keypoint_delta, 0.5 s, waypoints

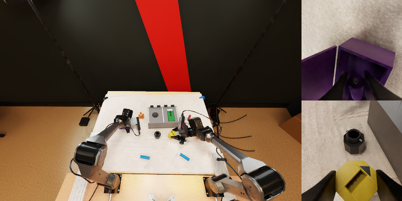R 134 774 339, -73 65 21, 27 0 96, 46. L -205 827 453, -16 89 43, 18 45 -87, 18. Camera 876, -2 77 63, 100 3 0

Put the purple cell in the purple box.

R500500500513500544487500456 L500500500503507487497493513
